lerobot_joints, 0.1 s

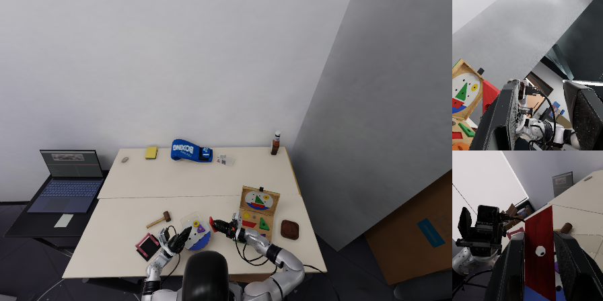R joints -47 -63 62 -12 95 -9 30, 289 -5 182, 34 93 10, 83 -25 -50, 23. L joints -1 23 9 -12 -83 35 -55, 245 101 216, 43 -68 59, -76 7 64, 36. Camera -62 -44 1023, 69 -2 -73, -3 -100 0
{"right_j1.pos": -47.0, "right_j2.pos": -63.2, "right_j3.pos": 61.7, "right_j4.pos": -12.2, "right_j5.pos": 95.5, "right_j6.pos": -9.3, "right_j7.pos": 30.4, "right_grip.pos": 28, "left_j1.pos": -1.3, "left_j2.pos": 23.3, "left_j3.pos": 8.6, "left_j4.pos": -12.4, "left_j5.pos": -83.5, "left_j6.pos": 35.1, "left_j7.pos": -54.8, "left_grip.pos": 44}

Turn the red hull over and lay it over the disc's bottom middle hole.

{"right_j1.pos": -43.0, "right_j2.pos": -54.9, "right_j3.pos": 60.7, "right_j4.pos": -18.6, "right_j5.pos": 95.5, "right_j6.pos": -17.6, "right_j7.pos": 22.7, "right_grip.pos": 0, "left_j1.pos": -1.3, "left_j2.pos": 23.3, "left_j3.pos": 8.6, "left_j4.pos": -12.4, "left_j5.pos": -83.5, "left_j6.pos": 35.1, "left_j7.pos": -54.8, "left_grip.pos": 44}
